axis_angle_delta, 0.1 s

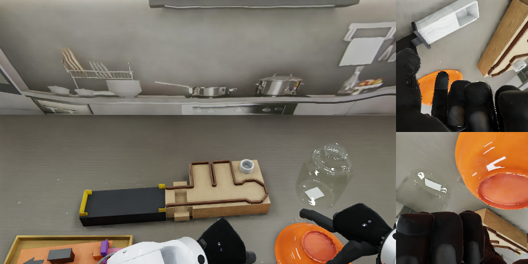R 382 -306 79, -2 23 -97, -98 -19 -2, 93, tips -55 -103 177, -62 -218 173, -13 -137 112, 2 -131 102, 13 -132 90. L 316 -72 88, -8 -16 -98, 71 -70 6, 38, tips -6 127 185, -5 179 183, 2 139 117, 13 138 107, 27 128 86. Camera 73 -8 682, 73 0 -68, 1 -100 1

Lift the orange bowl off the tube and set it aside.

right rotation: -0.01 -1.00 0.03 0.1
left position: -1.3 -1.4 -1.1; rotation: 0.70 -0.47 -0.54 7.2; gripper: 3.7
